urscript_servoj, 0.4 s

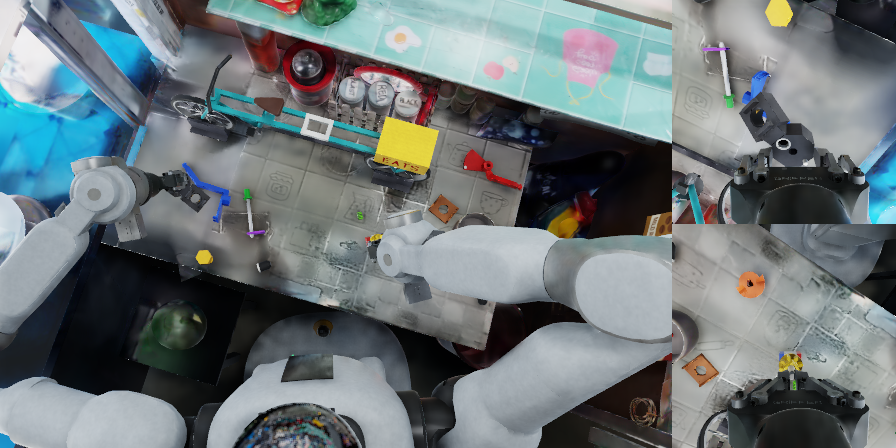R joints 82 69 -126 138 -7 10 -27, 298 -150 127, 17 6 -98, -20 98 2, 8. L joints 12 -16 29 -115 31 -40 68, 465 279 113, 31 -13 -94, -7 98 -16, 51. Camera 160 -41 1182, 17 -1 -98, -6 -100 0
servoj([1.4287, 1.1978, -2.1938, 2.4044, -0.1160, 0.1738, -0.4782]) # right
rq_move(235) # right
servoj([0.2096, -0.2822, 0.5059, -2.0058, 0.5423, -0.7027, 1.1874]) # left
rq_move(127) # left

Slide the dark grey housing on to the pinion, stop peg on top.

servoj([1.3830, 1.2314, -2.1216, 2.3633, -0.5007, 0.4090, -0.3659]) # right
rq_move(255) # right
servoj([0.1326, -0.3551, 0.5508, -2.0828, 0.5343, -0.7033, 1.2435]) # left
rq_move(162) # left
